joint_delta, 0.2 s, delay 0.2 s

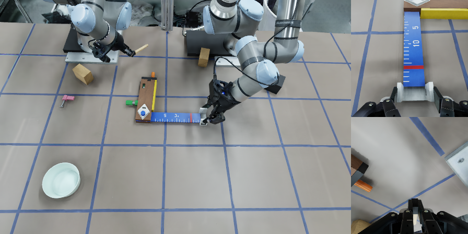R joints 84 -119 150 -96 -71 34, 134 -163 86, -38 37 -85, -70 -72 -1, 12. L joints -82 -103 -132 -40 60 101, 431 161 43, 0 -50 -86, -100 1 0, 61. Camera 891 -2 803, -51 5 -86, 1 100 5

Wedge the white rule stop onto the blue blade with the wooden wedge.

R500500500500500500488 L469489505523497465460
